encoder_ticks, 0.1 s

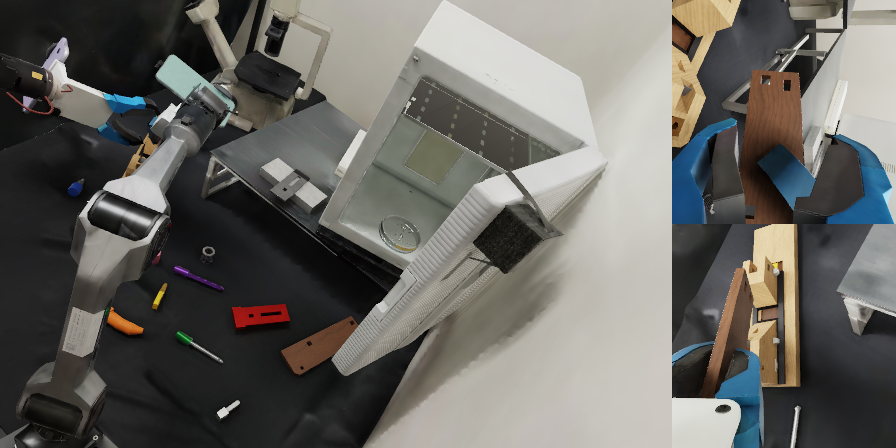R joints 23 113 -114 24 61 131, 472 32 188, 40 50 -76, 42 -84 -33, 10. L joints -16 83 -65 -9 19 57, 470 77 207, 84 -33 -44, 41 -15 90, 67. Camera -174 -509 867, 74 13 -66, 47 -80 37
2311,3334,755,2322,2742,3542,10,1869,2987,1309,1945,2269,2694,67

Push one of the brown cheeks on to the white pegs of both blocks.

2311,3334,755,2322,2742,3542,0,1870,2987,1311,1958,2281,2689,68
